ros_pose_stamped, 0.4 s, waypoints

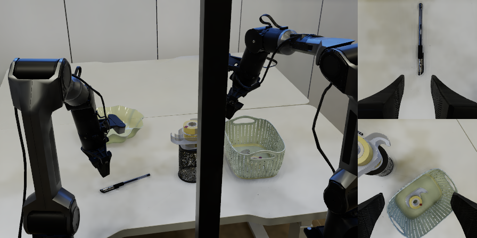R 364 -145 209, 34 16 -93, 80 -57 19, 99. L 290 226 76, 8 -16 -98, -91 -41 -1, 39. Camera -709 145 737, 88 -11 -47, -12 -99 0
right_pose: {position: {x: 0.3638, y: -0.1448, z: 0.2093}, orientation: {x: 0.866, y: 0.463, z: 0.191, w: 0.007}}
right_gripper: {position: 0.0991}
left_pose: {position: {x: 0.2898, y: 0.2259, z: 0.0763}, orientation: {x: 0.835, y: -0.544, z: 0.078, w: 0.043}}
left_gripper: {position: 0.0390}

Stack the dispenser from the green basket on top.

right_pose: {position: {x: 0.3679, y: -0.1963, z: 0.1146}, orientation: {x: 0.709, y: 0.680, z: 0.138, w: -0.123}}
right_gripper: {position: 0.0995}
left_pose: {position: {x: 0.2900, y: 0.2260, z: 0.0764}, orientation: {x: 0.834, y: -0.544, z: 0.078, w: 0.043}}
left_gripper: {position: 0.0379}
